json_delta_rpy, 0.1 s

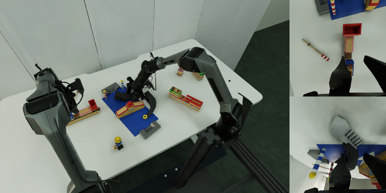R 417 -28 22, 10 47 -88, -99 -8 -15, 57. L 427 269 109, 0 -17 -98, -100 0 0, 57. Camera -179 207 804, 55 -30 -78, -48 -88 0

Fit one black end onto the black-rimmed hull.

{"right": {"position": {"x": 0.1, "y": -0.5, "z": -0.1}, "grip": 0.16}, "left": {"position": {"x": -0.1, "y": -0.1, "z": 0.3}}}
